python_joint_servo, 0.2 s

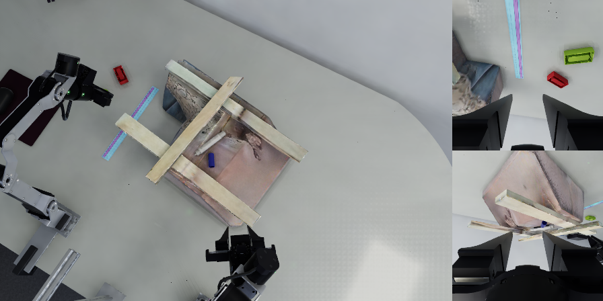R joints -11 48 53 -56 -32 -34, 229 -241 264, 62 42 -66, -56 83 -1, 47. L joints 12 94 71 -39 13 7, 398 333 168, 49 -13 -86, 1 99 -14, 45. Camera 119 -276 1290, 26 16 -95, 50 -86 -1
right.servo_j([-0.188, 0.830, 0.922, -0.983, -0.561, -0.596])
right.gripper.move(0.047)
left.servo_j([0.214, 1.649, 1.247, -0.684, 0.232, 0.121])
left.gripper.move(0.045)

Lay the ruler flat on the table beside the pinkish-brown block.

right.gripper.move(0.048)
left.servo_j([0.223, 1.640, 1.222, -0.665, 0.236, 0.128])
left.gripper.move(0.046)
